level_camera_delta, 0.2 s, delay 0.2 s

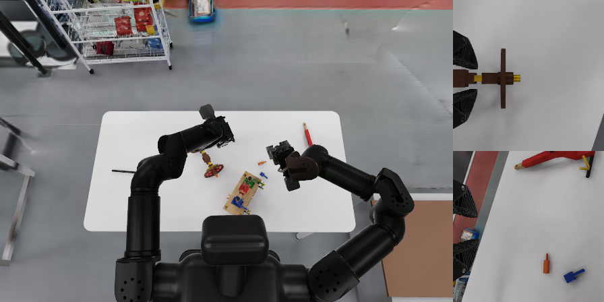R 197 1162 493, 0 80 60, -95 19 -26, 29. L -108 1246 517, -34 94 9, 84 25 48, 27. Camera 1346, -1 93 37, 100 1 0

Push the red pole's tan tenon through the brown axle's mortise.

R566518508498506507499 L500500500500500500501
